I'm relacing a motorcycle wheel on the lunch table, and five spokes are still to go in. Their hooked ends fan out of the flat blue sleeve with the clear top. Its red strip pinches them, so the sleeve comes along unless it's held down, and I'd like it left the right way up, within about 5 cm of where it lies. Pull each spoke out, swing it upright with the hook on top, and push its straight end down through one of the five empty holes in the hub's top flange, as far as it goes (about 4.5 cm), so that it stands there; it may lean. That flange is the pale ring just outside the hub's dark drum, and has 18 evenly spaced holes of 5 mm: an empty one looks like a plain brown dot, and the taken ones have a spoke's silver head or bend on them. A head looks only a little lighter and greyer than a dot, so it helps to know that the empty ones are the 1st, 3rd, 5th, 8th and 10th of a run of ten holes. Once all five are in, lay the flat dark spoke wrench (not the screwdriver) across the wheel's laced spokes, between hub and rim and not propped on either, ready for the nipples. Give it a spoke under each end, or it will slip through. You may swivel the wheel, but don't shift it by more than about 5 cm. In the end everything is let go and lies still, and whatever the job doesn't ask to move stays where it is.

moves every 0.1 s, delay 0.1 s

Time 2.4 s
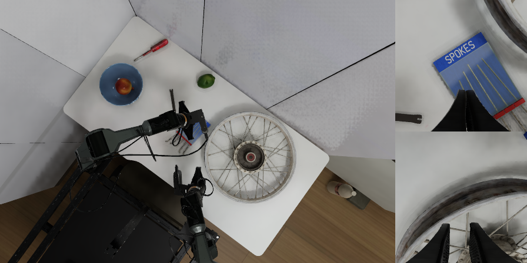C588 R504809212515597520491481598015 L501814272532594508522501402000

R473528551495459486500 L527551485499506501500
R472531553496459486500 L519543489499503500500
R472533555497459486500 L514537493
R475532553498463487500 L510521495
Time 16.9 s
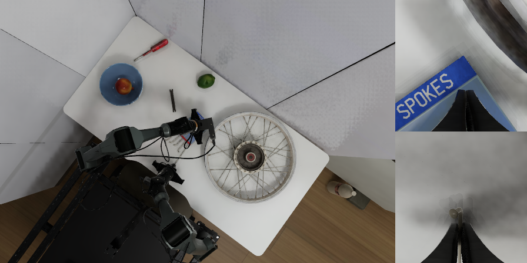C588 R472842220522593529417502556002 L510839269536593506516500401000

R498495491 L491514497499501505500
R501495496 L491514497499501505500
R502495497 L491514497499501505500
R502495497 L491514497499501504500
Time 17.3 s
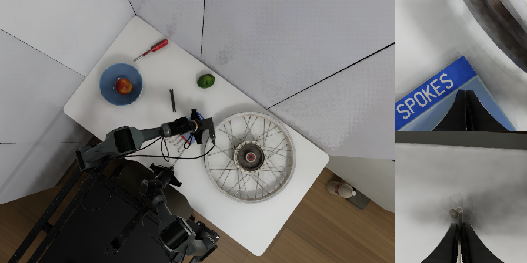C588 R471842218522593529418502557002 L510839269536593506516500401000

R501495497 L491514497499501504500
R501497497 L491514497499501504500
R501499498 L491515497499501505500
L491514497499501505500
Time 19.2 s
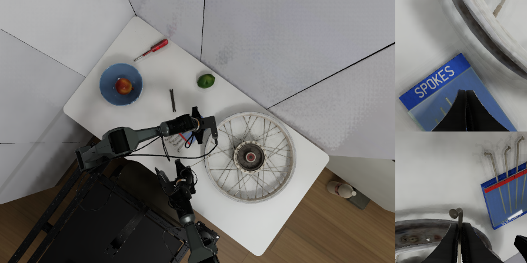C588 R496810222507591541470463588002 L509824269532595504515499401000

R545465515520532522499 L510448502503500484500
R544465515521532522499 L510448502503500484500
R545464514521532521499 L510447503504499483500
R545464514522532521499 L512447500502496483500
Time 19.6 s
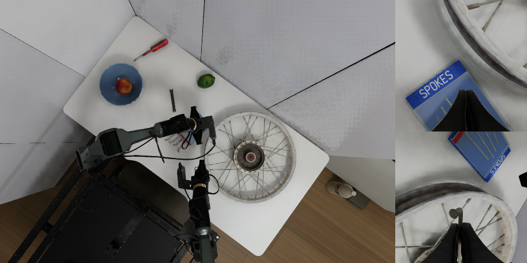C588 R511799225505582557513443581002 L510816268542591505515498401000

R545464514523532521499 L513447498500494482500
R546464515524532521499 L518453493495488482500
R546464515524532521499 L522458489491484482500
R547464516524532521499 L525463484487481483500
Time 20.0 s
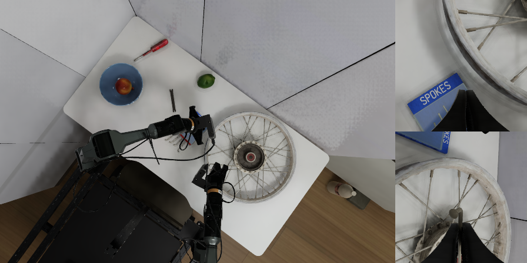C588 R526790228512570571553435555002 L513809268552585507525492404000

R547465516525531522499 L526465481485481484500
R548467519525531523499 L526466480484481484500
R550467521526530523499 L526467480484481485500
R551471526525530524499 L527467480483481485500
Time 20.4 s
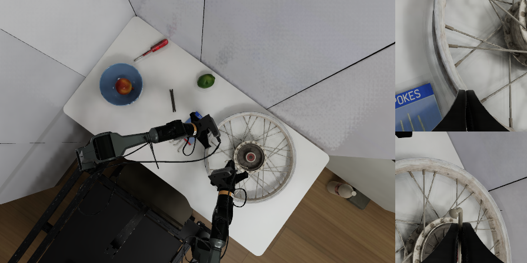C588 R539782232523556579581444516002 L519806261558581505544473414000

R552476529525529524499 L527467480483481485500
R552485534524528525499 L526466480482482485500
R552492536524528526499 L526466480482482485500
R547501537522525524499 L526465480482483485500
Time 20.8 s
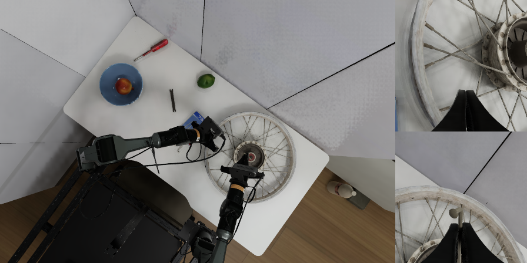C588 R554779241534546582593470478002 L524805255563577502558455432000

R542506537520523522499 L525465479481483485500
R535510529516517517499 L525464479481483485500
R530513522512513512499 L524464478480484485500
R525513512508508506499 L522464481483486486500
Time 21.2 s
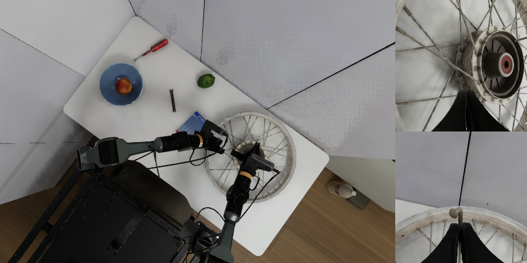C588 R564785250541543580589498455002 L529803249569572500565438456000

R521512507506504501499 L519465484486489487500
R515504504504502498499 L515466490491493490500
R510499504504501497499 L511468494496496491500
R507498503502500497499 L509469497499499492500
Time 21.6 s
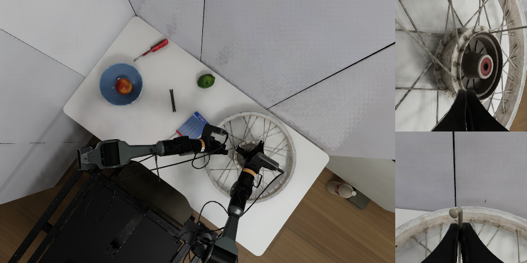C588 R568789251543542580587502452002 L532802245572569499566431472000

R506499503502500497499 L508470498500500492500
R506499502 L508470498501500493500
R506499502 L508471499501500493500
R504499502 L506473499501500493500
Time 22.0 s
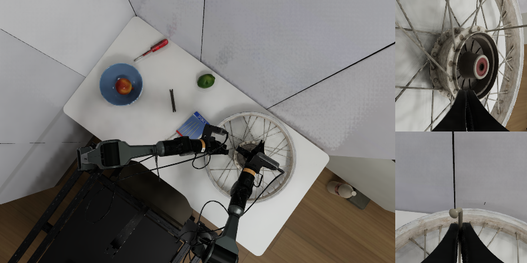C588 R569789251544540580588501452002 L533800245573568499565429473000

R503499501 L504479499501501495500
R501498501 L502486500502501497500
L501494499
hold
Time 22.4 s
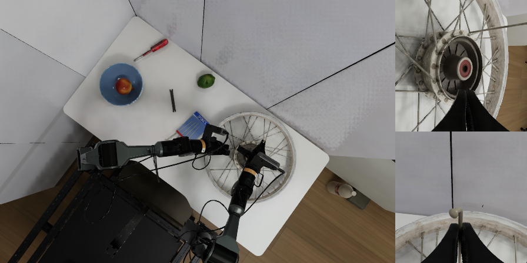C588 R569789252544540581588500452002 L535795245576565499562427472000

hold
hold
hold
R504503500
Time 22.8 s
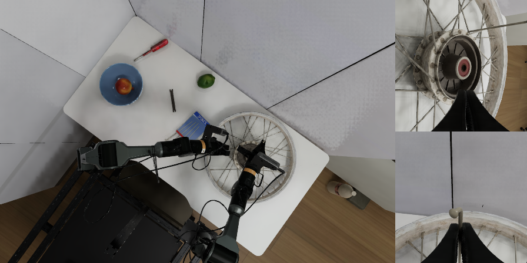C588 R569789252544540581588500452002 L535795245576565499562427472000

R507507499
R506509499
R503510499
R500509499
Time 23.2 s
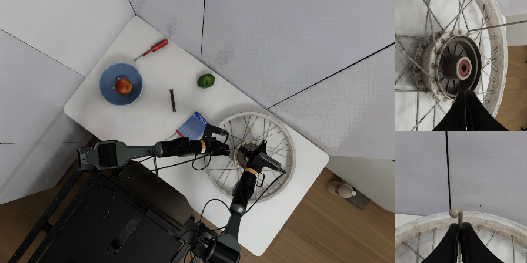C588 R571790252544539581587501451002 L535795245576565499562427472000

R499509498
R499509498
R499509498
R499507498
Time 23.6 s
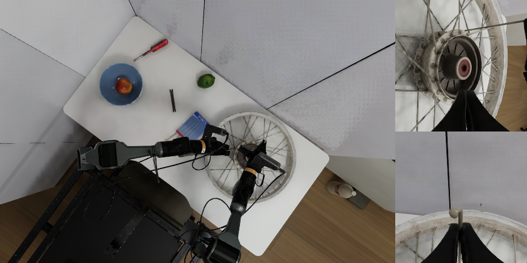C588 R571792252544539581588501452002 L535795245576565499562427472000

R499505498
R500504498
R500504498
R499504498
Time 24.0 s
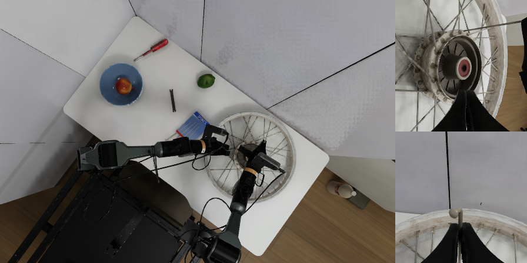C588 R571793251544539581588501452002 L535795245576565499562427472000

R499503499
R499502499
hold
hold
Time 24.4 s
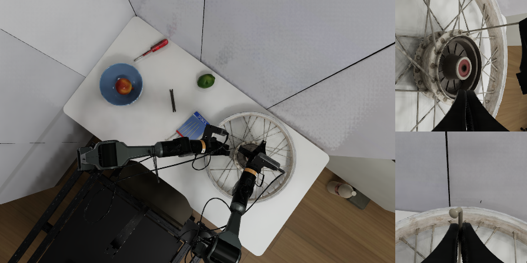C588 R571794251544539581588500452002 L535795245576565499562427472000

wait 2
R499501501
R499502501
R499503500
R500504500
R500504500500501502499
R500503500501502503499
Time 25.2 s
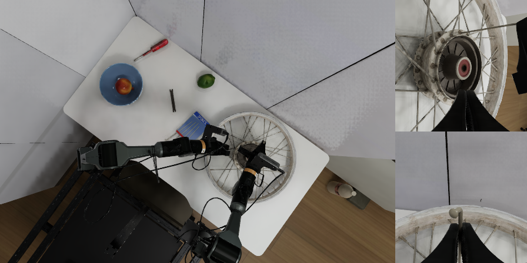C588 R571795251544539581588500452002 L535795245576565499562427472000

R500502500500501500499
R500503500498499497499
R499503500499500500499
R499504500501501503499
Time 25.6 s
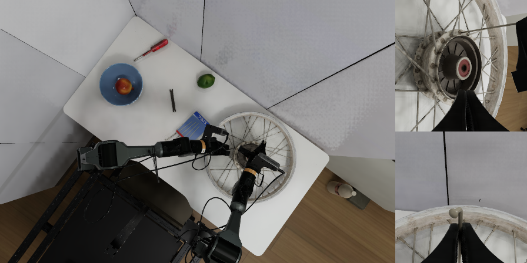C588 R571795251545539580587500451002 L535795245576565499562427472000

R499505500500500501499
R499506500498499498499
R498508499498499499499
R498510499498499500499
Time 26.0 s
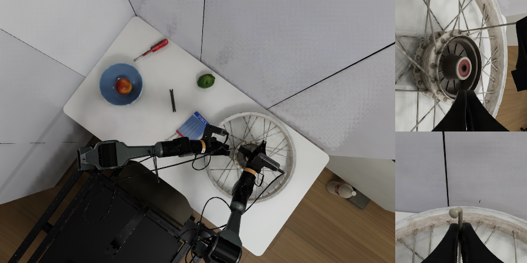C588 R571795251545538581587501451002 L535795245576565499562427472000

R498510499
R498509499
R498509499
R498509498
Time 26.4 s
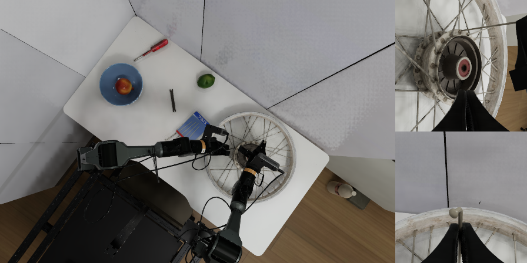C588 R571795251545537581587500451002 L535795245576565499562427472000

R498509498
R498510498
R498509498
R498508498
R499508499
R499508499
R499507499
R499507499
R499507499
R499506499
R499506499
R499505499
R499505499
R499505499
R499504499
R499504499
R499504499
R499504499
R499504499
R499504499
R499504499
R499504499
R499502499
R499500499
R499498499
R499497499
R499497499
R499496499
R499495499
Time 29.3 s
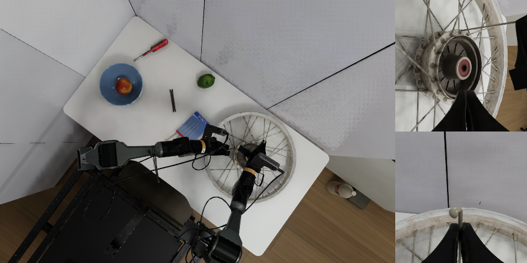C588 R571795252545537581587500451002 L535795245576565499562427472000

R499493499
R499491499
R499488498
R499485498
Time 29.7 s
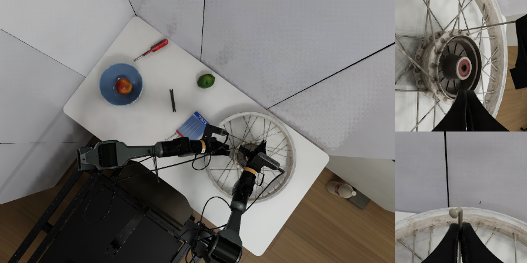C588 R571795252545539581587500451002 L535795245576565499562427472000

R499482499
R499479500
R498476501
R496475503503500499499
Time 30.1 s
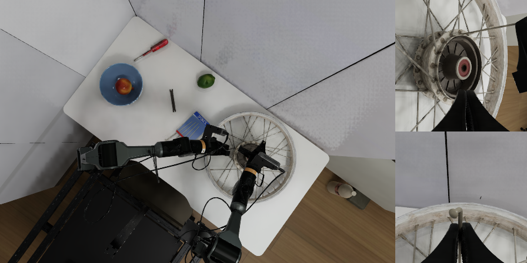C588 R571795251544542579587500451002 L535795245576565499562427472000

R494474505504500498499
R494475505505500498499
R494475505505500498499
R497476504506500498499
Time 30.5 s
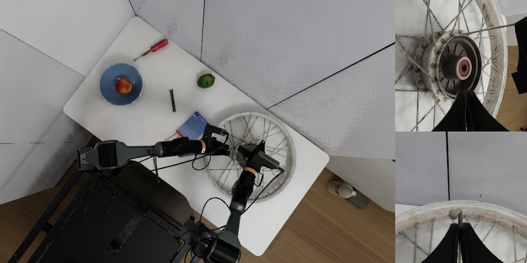C588 R570795251544543578587499451002 L535795245576565499562427472000

R499477503506500498499
R500478502506500498499
R501479502506500499499
R501480502505500499499
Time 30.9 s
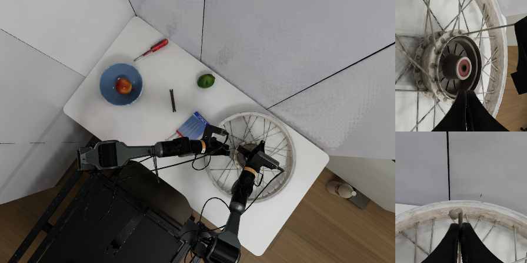C588 R570795251544543579587499451002 L535795245576565499562427472000

R501480502505500499499
R501479502505500498499
R501479502506500498499
R501479502506500498499
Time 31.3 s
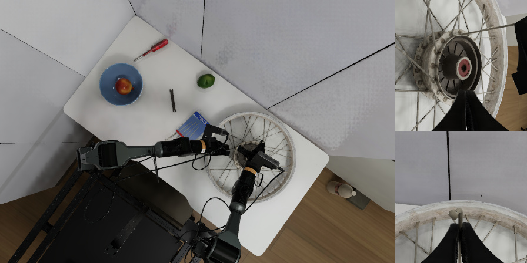C588 R570795251544543579588500452002 L535795245576565499562427472000

R501479502505501498499
R501481502505501498499
R501482502505500498499
R501484502504500497499
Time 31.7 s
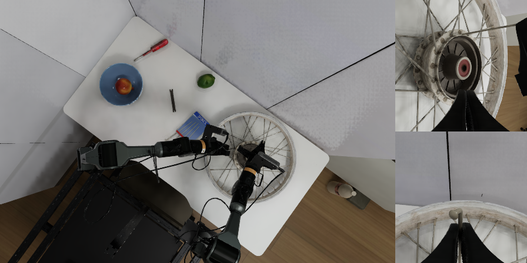C588 R570794251544543579587501451002 L535795245576565499562427472000

R501487503503500497499
R502490503503500498499
R502493502
R502494502
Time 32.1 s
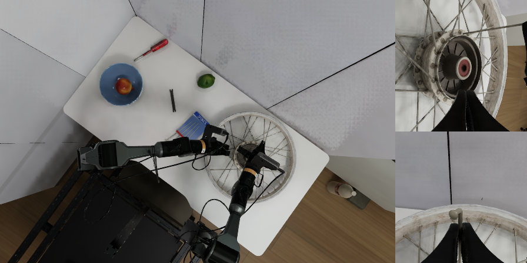C588 R570792251544542580587501451002 L535795245576565499562427472000

R502495502
R502496501
R501497501
R501498501
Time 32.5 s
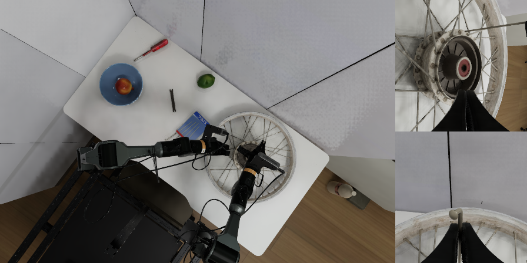C588 R570791251544540580587501451002 L535795245576565499562427472000

R501498501
R501498500
hold
hold
hold
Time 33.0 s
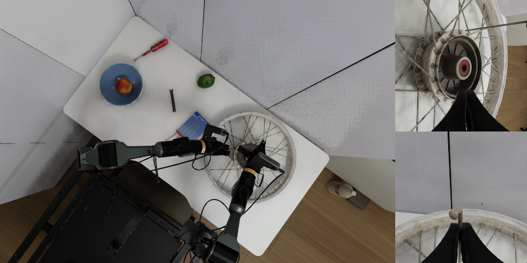C588 R570791251544540580587501451002 L535795245576565499562427472000

hold
R501502498
R502504497
R501505497
R501507497
R500510496
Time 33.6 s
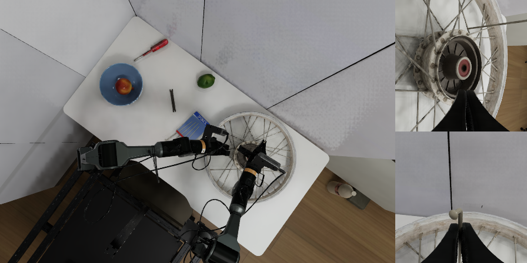C588 R570789252544538581588501452002 L535795245576565499562427472000

R499513496
R499515496
R499517497497500501499
R499516497497500501499
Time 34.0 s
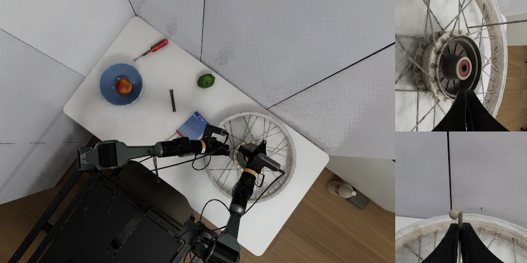C588 R570789252545537582588501452002 L535795245576565499562427472000

R499516497497500501499
R499515496497500502499
R499515496497500502499
R499515496496500502499
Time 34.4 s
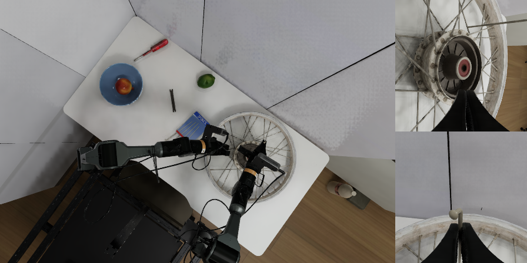C588 R570790252544537582588501452002 L535795245576565499562427472000

R499515497496500502499
R499512497497500501499
R499509498
R500505498
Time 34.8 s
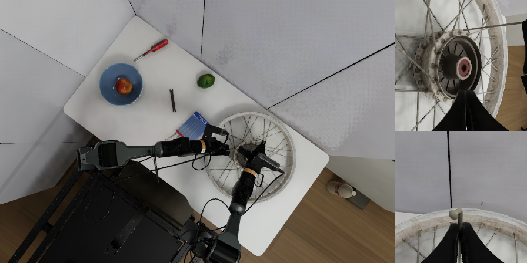C588 R570793251544539581588501452002 L535795245576565499562427472000

hold
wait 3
R500502500
R501504499
R501504499
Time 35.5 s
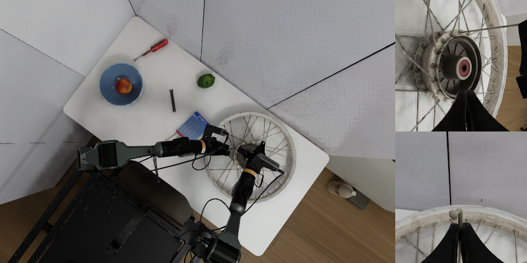C588 R570794250544540580588501452002 L535795245576565499562427472000

R501503499
R500501501502501501499
R500502501502502502499
R500502501500500500499
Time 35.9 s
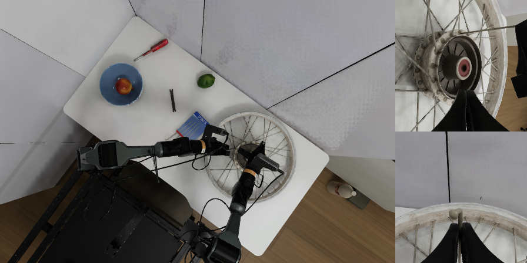C588 R570795250544540580588500452002 L535795245576565499562427472000

R500503500499499497499
R500504500500500500499
R499504500501501503499
R499505500500500501499
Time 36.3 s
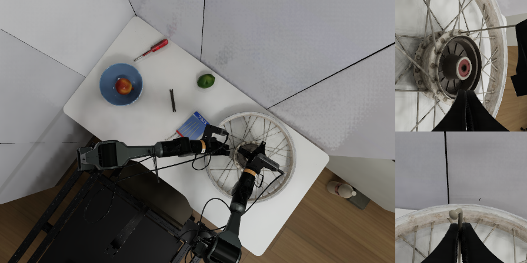C588 R571795250545539580587500451002 L535795245576565499562427472000

R498506500498498498499
R498508500499499499499
R498510500500500501499
R498510500
